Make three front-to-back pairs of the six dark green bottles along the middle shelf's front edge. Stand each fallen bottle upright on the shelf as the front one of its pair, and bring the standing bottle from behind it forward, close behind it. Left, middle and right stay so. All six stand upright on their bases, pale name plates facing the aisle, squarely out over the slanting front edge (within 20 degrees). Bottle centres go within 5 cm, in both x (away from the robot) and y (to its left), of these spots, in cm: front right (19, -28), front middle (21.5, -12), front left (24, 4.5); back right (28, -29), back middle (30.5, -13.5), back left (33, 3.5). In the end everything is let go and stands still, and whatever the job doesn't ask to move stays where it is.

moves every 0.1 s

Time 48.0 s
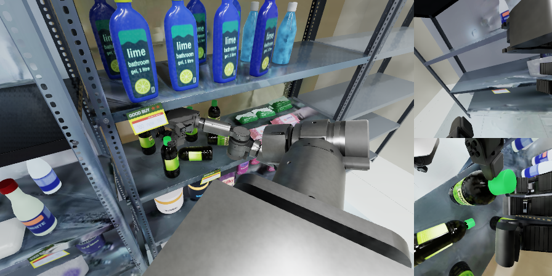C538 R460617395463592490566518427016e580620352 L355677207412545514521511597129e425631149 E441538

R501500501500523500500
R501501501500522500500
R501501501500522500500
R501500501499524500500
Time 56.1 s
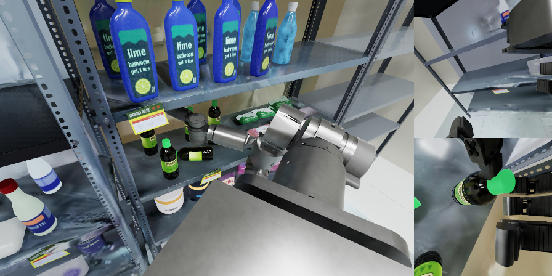C538 R429617431466594497544513411016e546612373 L355677207412545514521511597129e425631149 E441538

R514500489501519499500
R516501487499522500500
R517501483499524501500
R518501481499527501500
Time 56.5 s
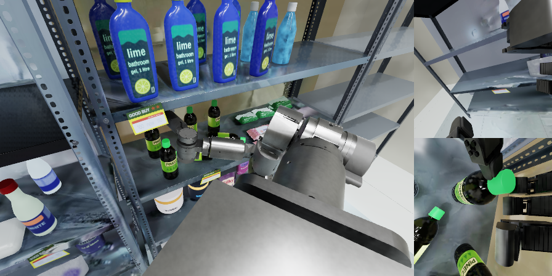C538 R437617426469594510513514402016e545616370 L355677207412545514520511597129e425631149 E441538

R518500480499528501500
R518500480500528501500e457511468
R514501482500524501500e462504474
R513502484499522501500
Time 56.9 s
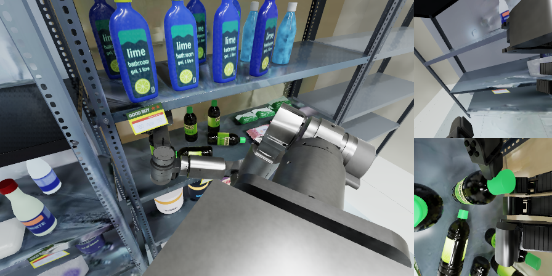C538 R445617417476594522468514406016e527622355 L355677207412545514520511597129e425631149 E441538

R507504491500512501500
R501507497
R500506500
R500505500
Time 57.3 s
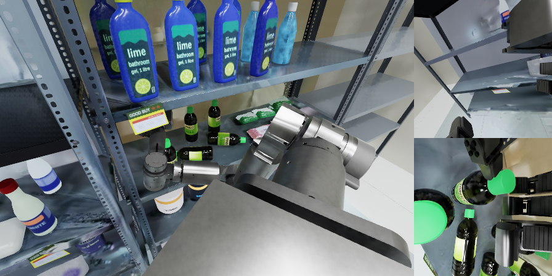C538 R446619415477594524462514408016e523622351 L355677207412545514520511597129e425631149 E441538

R500503500
hold
hold
hold
R500500500500500500540
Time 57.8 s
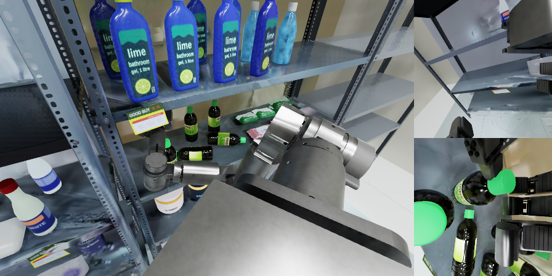C538 R446619415476594524462514408016e523622351 L355677207412545514520511597129e425631149 E441538

R500500500500500500540
R500500500500500500528
R500500500500500500515
R500501500500500500506
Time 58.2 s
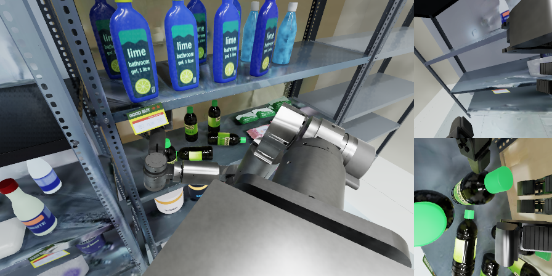C538 R446619415475594524462514408060e523622351 L355677207412545514520511597129e425631149 E441538

hold
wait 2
R509495497
R517490493
R533493506499505504506
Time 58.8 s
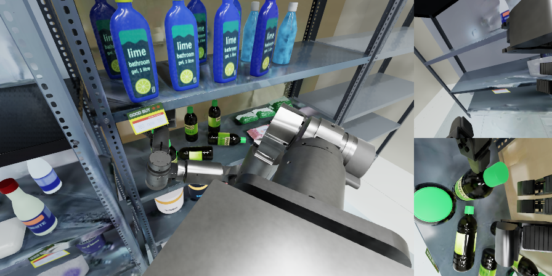C538 R451616415474593525461513409061e527623352 L355677207412545514520511597129e425631149 E441538

R547498521498509506506
R552504528498510506508
R552507529498509506506
R553510528497506504510e543500513
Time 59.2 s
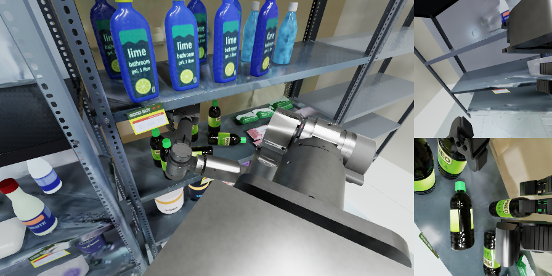C538 R471617425470592526449507414069e538626353 L355677207412545514521511597129e425631149 E441538

R553512527496504503508e549498514
R554513525495501502511
R554514523495499501509
R553518521494497499512
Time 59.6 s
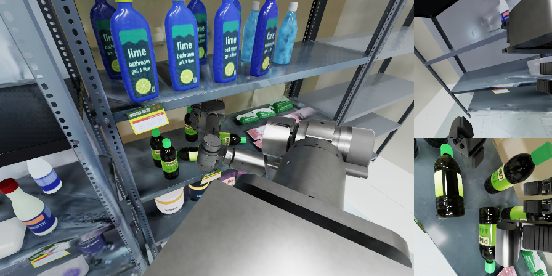C538 R497624438467593518447498415085e564623357 L355677207412545514521511597129e425631149 E441538

R553523518493495498509
R549531515493494496511
R546537514493493493508e553474495
R534533510494495493506e536478499
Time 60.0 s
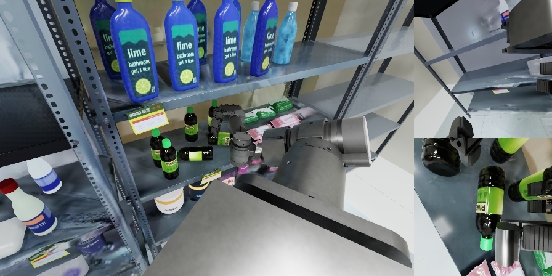C538 R516635444470595507453492412097e586615354 L355677207412545514521511597129e425631149 E441538

R522526506496497493500
R510514503498499497500
R502503500
R500500500
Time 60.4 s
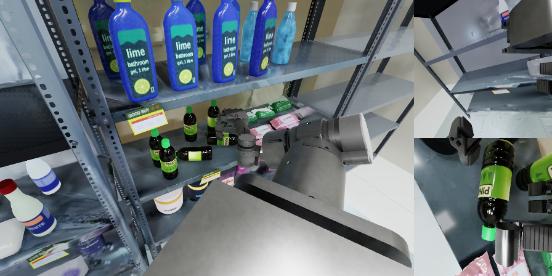C538 R522642445476597503455492411099e590612354 L355677207412545514521511597129e425631149 E441538

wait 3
R505512503500499502500
R509524506499497504500
R507528504
R504527502
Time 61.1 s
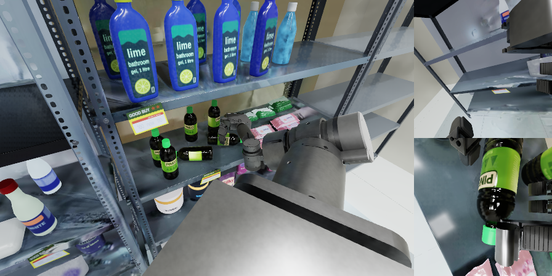C538 R525651447472596502457490410100e592613351 L355677207412545514521511597129e425631149 E441538

R502520501
R500514500e499500502
R500507500500500500460e500499504
R501502501500500499460
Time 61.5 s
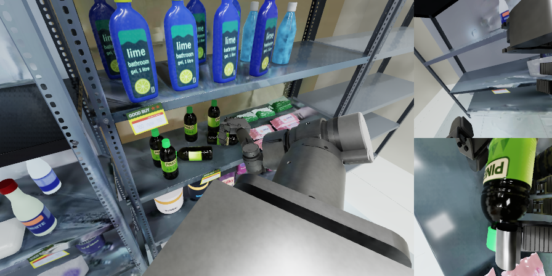C538 R524655448472596502457490410063e592614350 L355677207412545514521511597129e425631149 E441538

R500501500500500500460
R500500500500500500460
R500500500500500500460
R500500500500500500460
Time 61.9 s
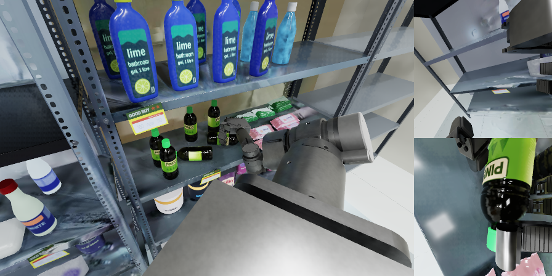C538 R524655448472596502457490410063e592614350 L355677207412545514521511597129e425631149 E441538

R500501500500500500460
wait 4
R500491499
R501481499500500499490
R502478499501496489490
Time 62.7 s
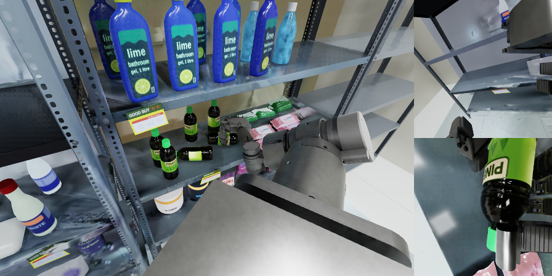C538 R525653446475597501458489410063e593613351 L355677207412545514521511597129e425631149 E441538

R503477501503493480490
R502481502504491478490
R502485502504491478490
R502487501504491477490
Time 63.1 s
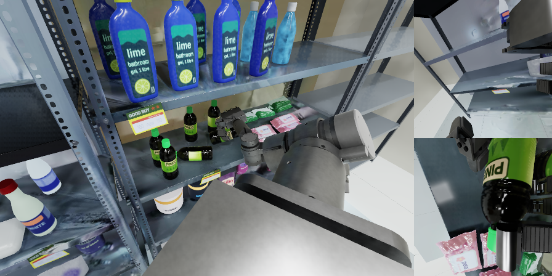C538 R527645447508600505469507405063e595603360 L355677207412545514521511597129e425631149 E441538

R502487501504491476490e501470527
R502487498504491477490e500470525
R502488495504491476490
R502490490505491476490
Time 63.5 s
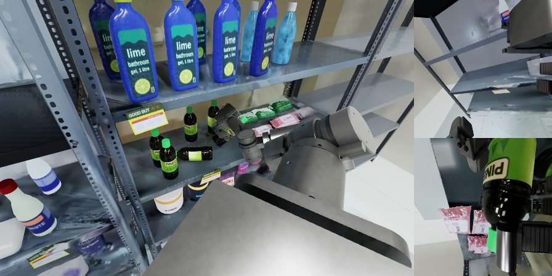C538 R528639446546588516491522403063e595591371 L355677207412545514521511597129e425631149 E441538

R502490487505491477490
R503491484506492477490
R503492481507492477490
R503493482508491477490
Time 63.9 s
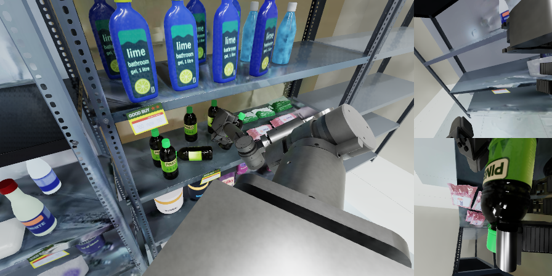C538 R530636439568567528510530405063e592585377 L355677207412545514521511597129e425631149 E441538

R503494484509490478490
R504495488510489478490
R505497491510488479490
R503498495508490484490
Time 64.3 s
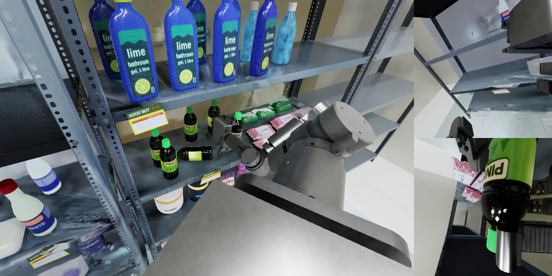C538 R531633433579534550539535415062e590581380 L355677207412545514521511597129e425631149 E441538

R503499498506493489490
R502499500504497495490e506506494
Re504507495
hold
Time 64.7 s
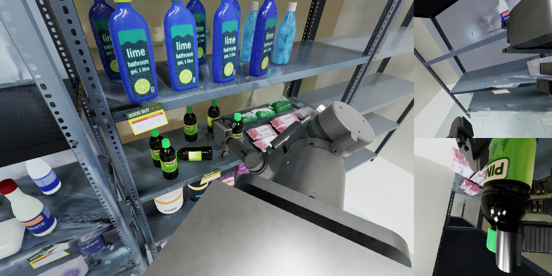C538 R532633433579527555545536418062e592582379 L355677207412545514521511597129e425631149 E441538

hold
hold
R499506500498500499490
R498513499497500498490
R499512500
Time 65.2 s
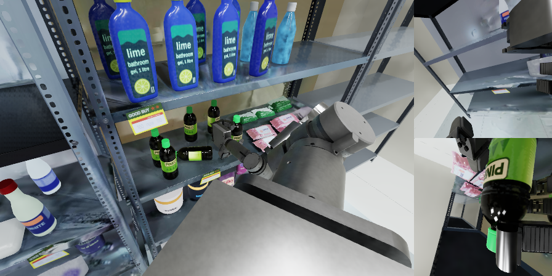C538 R532637433579527555546533417062e590583380 L355677207412545514520511597129e425631149 E441538

R500507501e503508496
R500505500e505509494
R500505500
R500502500
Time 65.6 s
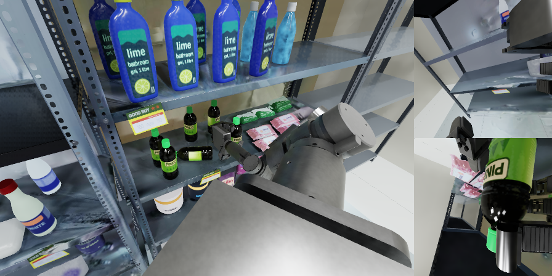C538 R532639433579527555546533417062e590585379 L355677207412545514521511597129e425631149 E441538

hold
hold
hold
R500500500500500500540
R500500500500500500540
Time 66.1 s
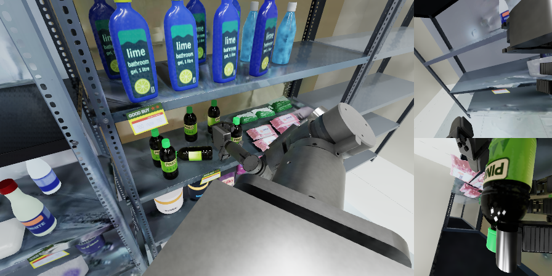C538 R532639433579526555546533418074e590585379 L355677207412545514521511597129e425631149 E441538

R500500500500500500540
R500501500499500500516
R500501500499500500511
hold
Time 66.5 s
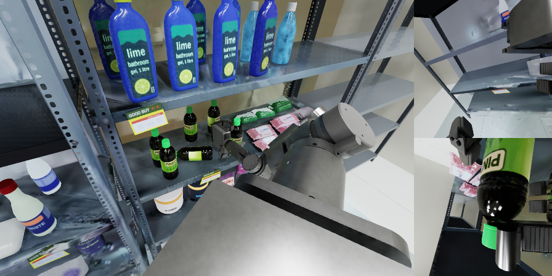C538 R531638434579526555546534418099e591585379 L355677207412545514520511597129e425631149 E441538

hold
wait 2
R495497494499500504500
R491493489498501509500
R482494488495502517500
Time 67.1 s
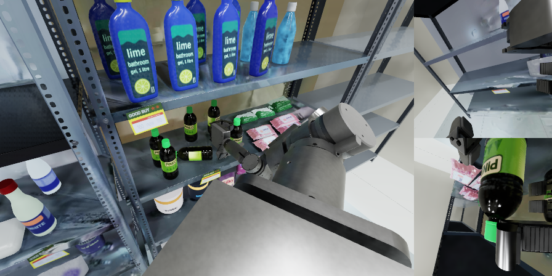C538 R528636430577536553542535416100e591586378 L355677207412545514521511597129e425631149 E441538

R473496488492502523500
R469497490491502524500
R467498491490503524500
R465499492489503524500
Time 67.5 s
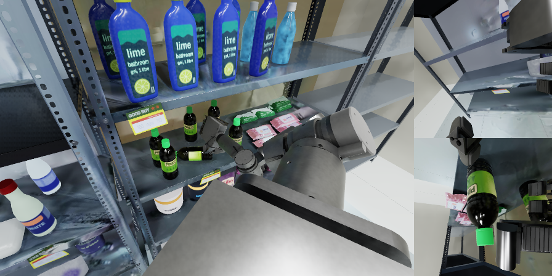C538 R515635426559569543525535410100e588592377 L355677207412545514520511597129e425631149 E441538

R463500492488503523500
R462501492487504522500e483514502
R462502493487504523500e482515502
R463503493487505522500
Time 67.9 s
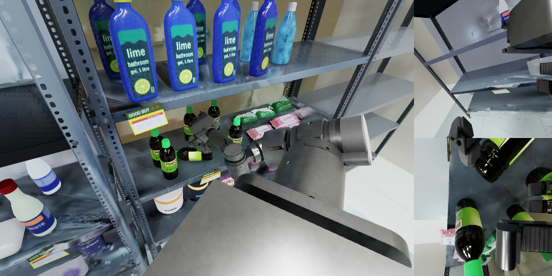C538 R498636422532592523509522403100e582598377 L355677207412545514520511597129e425631149 E441538

R463505491486506521500
R470503493489505517500
R480502494493503512500
R490501497496502506500
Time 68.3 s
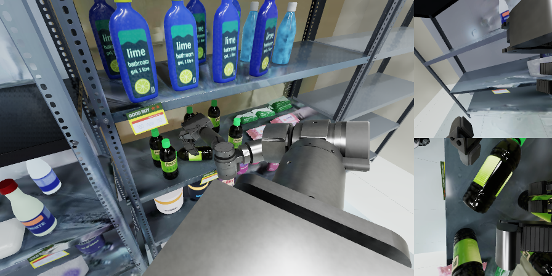C538 R488638419512599508499509400100e576606374 L355677207412545514520511597129e425631149 E441538

hold
hold
hold
hold
R500511501
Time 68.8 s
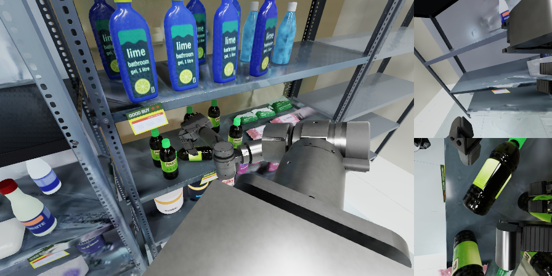C538 R487639419511599507498508400100e575607374 L355677207412545514520511597129e425631149 E441538

R499523502
R499525501
R500523501
R500522502
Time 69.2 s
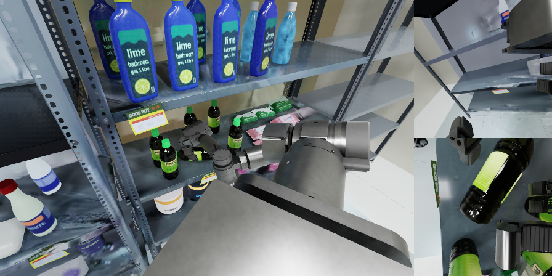C538 R486648420511599508498508400100e576609372 L355677207412545514520511597129e425631149 E441538

R499522502
R499516501
R500510500
R500505500500500500460
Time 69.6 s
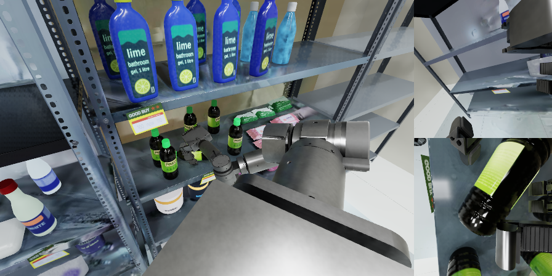C538 R486654421511599507498508400080e575611370 L355677207412545514520511597129e425631149 E441538

R500502500500500500460
R500500500500500501460
R500500500500500500460
R500500500500500500460e499497504
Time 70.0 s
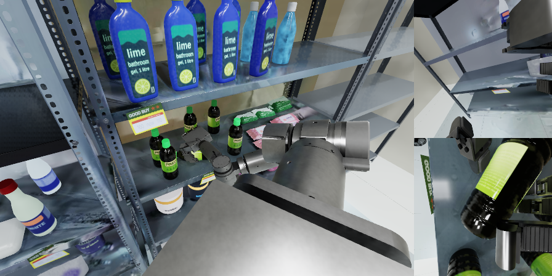C538 R486655421511599507498508400059e575611370 L355677207412545514520511597129e425631149 E441538

R500500500500500500460
R500500500500500500460
hold
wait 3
R503492497500500501490
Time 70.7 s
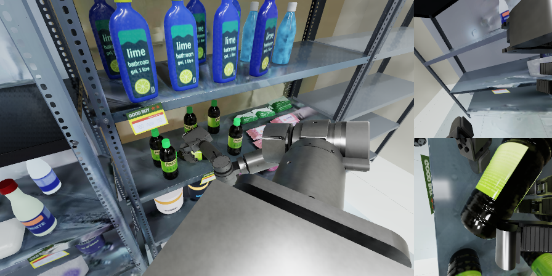C538 R486655420511599507498508400059e575611370 L355677207412545514520511597129e425631149 E441538

R506484494500500503490
R507481492501500513490
R507481491501501522490
R507485491500501523490
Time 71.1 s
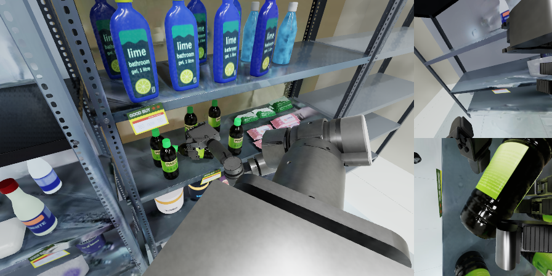C538 R489647416487599507496506400059e585609365 L355677207412545514520511597129e425631149 E441538

R507488492500501522490
R506491493501502522490
R504493494501503522490
R502496496500503522490e505507484
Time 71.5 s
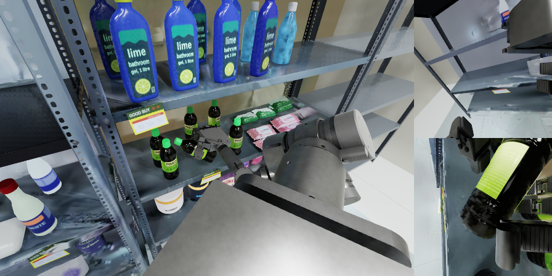C538 R491644413453588507490503401059e592612355 L355677207412545514520511597129e425631149 E441538

R501497497500503523490e500509486
R501499498500503523490
R499499498500503523490
R499499497501503523490
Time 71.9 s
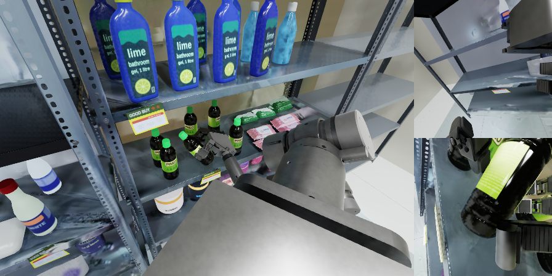C538 R490643412428569509486498401059e591616349 L355677207412545514520511597129e425631149 E441538

R498498496501502523490
R498499496501501523490
R498497496502500523490
R498497496503500523490
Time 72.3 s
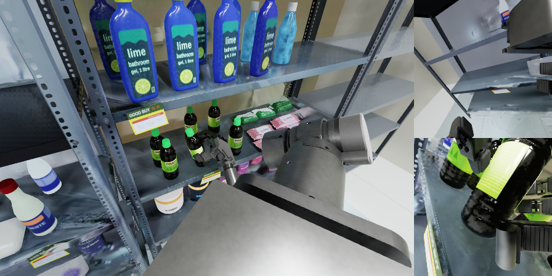C538 R490642410408538511486494401059e584623344 L355677207412545514520511597129e425631149 E441538

R497496496504500523490
R497497497503500518490
R498498497502499513490
R499498498501499506490
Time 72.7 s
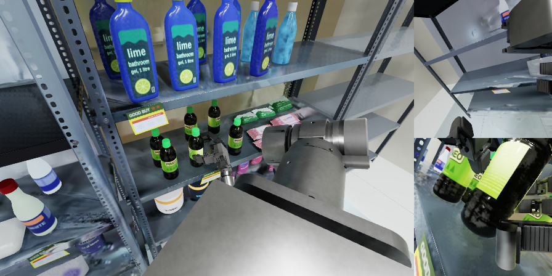C538 R489641409401510511488494401059e574628342 L355677207412545514520511597129e425631149 E441538

hold
hold
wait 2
R502506501498500501490
R504512502497500501490
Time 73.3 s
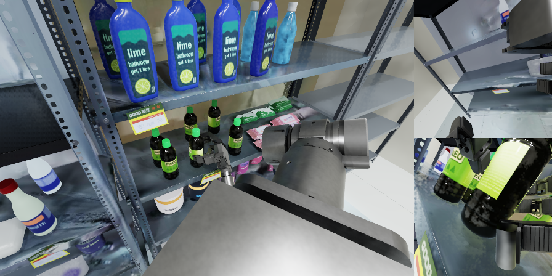C538 R489643409401509511488493401059e574628341 L355677207412545514520511597129e425631149 E441538

R503510501
R501507500
R500505500
R500504500
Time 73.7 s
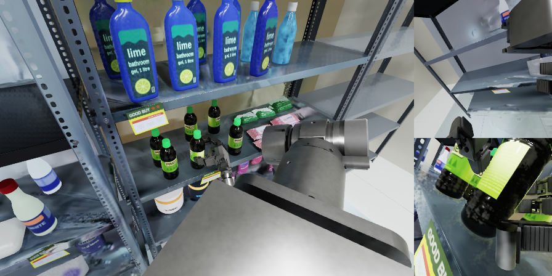C538 R490645409401509511488492401058e573628341 L355677207412545514520511597129e425631149 E441538

R500503500
hold
hold
hold
